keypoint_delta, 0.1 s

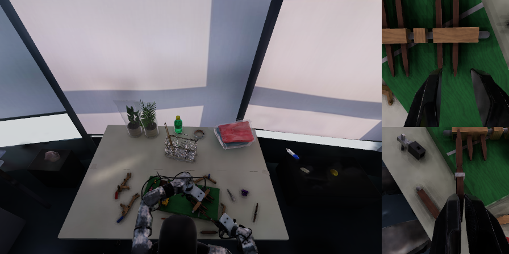R 159 995 273, -64 60 49, 61 0 79, 6. L 36 981 392, 22 96 -16, -61 1 -79, 29. Camera 1073, 2 73 69, 100 -3 0

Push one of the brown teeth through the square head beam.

R500500500504500505497500496 L498500501497500499502500506
